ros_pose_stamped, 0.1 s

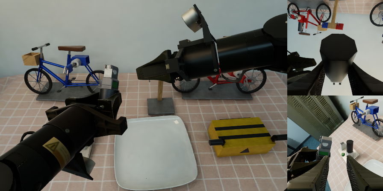R 298 13 317, 20 90 -38, 75 -39 -54, 30. L 256 91 282, 88 -37 -30, 34 93 -18, 36. Camera 15 16 541, 70 1 -72, 0 -100 -2
right_pose: {position: {x: 0.2975, y: 0.0129, z: 0.3170}, orientation: {x: -0.776, y: -0.297, z: -0.307, w: 0.463}}
right_gripper: {position: 0.0300}
left_pose: {position: {x: 0.2558, y: 0.0915, z: 0.2824}, orientation: {x: 0.088, y: 0.802, z: -0.172, w: 0.565}}
left_gripper: {position: 0.0359}

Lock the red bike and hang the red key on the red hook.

right_pose: {position: {x: 0.3056, y: -0.0222, z: 0.3167}, orientation: {x: -0.792, y: -0.230, z: -0.304, w: 0.476}}
right_gripper: {position: 0.0662}
left_pose: {position: {x: 0.2762, y: 0.0974, z: 0.2800}, orientation: {x: -0.001, y: 0.809, z: -0.175, w: 0.562}}
left_gripper: {position: 0.0000}
